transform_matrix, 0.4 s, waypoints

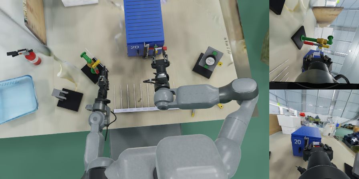R 584 -77 192, 94 -3 -33, 2 -99 16, 37. L 514 215 135, 98 -15 -13, 15 15 98, 38. Camera 109 85 1492, 20 -1 -98, -8 -100 0
right matrix: 0.333 0.024 0.943 0.584 0.157 -0.987 -0.030 -0.077 0.930 0.158 -0.332 0.192; gripper: 0.037
left matrix: 0.126 0.154 0.980 0.514 0.978 0.146 -0.149 0.215 -0.166 0.977 -0.132 0.135; gripper: 0.038

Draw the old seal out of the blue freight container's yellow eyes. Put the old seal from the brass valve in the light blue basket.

right matrix: 0.322 0.025 0.946 0.584 0.218 -0.975 -0.049 -0.075 0.921 0.222 -0.319 0.205; gripper: 0.030
left matrix: 0.130 0.148 0.980 0.513 0.978 0.146 -0.152 0.213 -0.166 0.978 -0.126 0.138; gripper: 0.031
